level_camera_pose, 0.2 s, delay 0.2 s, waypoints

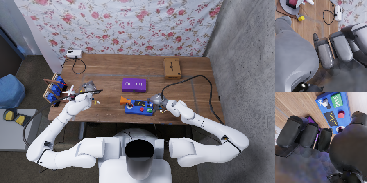R 130 1130 500, 0 100 -1, 36 -1 -93, 62, tips -66 -128 230, -64 -203 232, -21 -142 134, -1 -145 130, 17 -145 120. L -367 1071 586, -83 49 26, 34 8 94, 63, tips -85 131 216, -85 209 217, -35 150 115, -16 152 116, 7 158 114. Camera 1306, 2 87 49, 100 -2 0
R533783375500600499536499407062t500500500i500500500m500500500r500500500l500500500 L408768396417549526534508594063t500500500i500500500m500500500r500500500l500500500

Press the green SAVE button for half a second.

R533782374500600500536500407066 L408768396417549526534509594066i500499500
